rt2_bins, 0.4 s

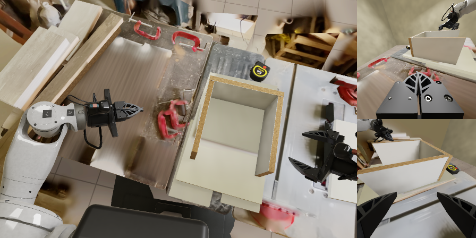R 310 -364 118, 38 73 -56, 89 -46 1, 89. L 357 137 120, 41 -83 -37, -91 -40 -11, 0. Camera 107 -28 801, 33 5 -94, 15 -99 0

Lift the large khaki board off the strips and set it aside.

0 131 131 120 128 128 138 1 134 112 120 129 129 118 255
